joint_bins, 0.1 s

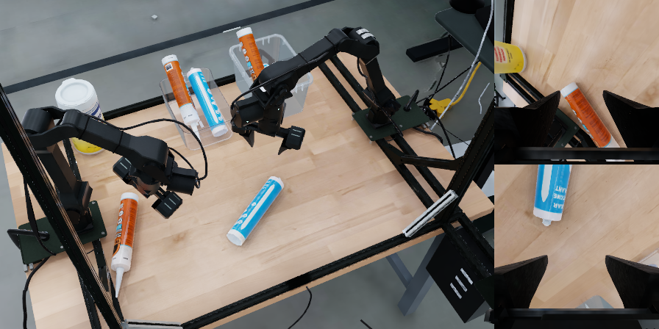R joints 6 116 99 -70 3 137, -28 -64 116, 3 5 -100, 66 75 6, 72. L joints -25 85 52 -72 -21 -57, -23 277 95, 41 6 -91, -80 -46 -39, 66. Camera -843 352 1225, 56 -25 -79, -40 -91 0

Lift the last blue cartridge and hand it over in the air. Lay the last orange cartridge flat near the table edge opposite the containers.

132 133 131 131 126 138 248 116 128 125 127 132 101 228
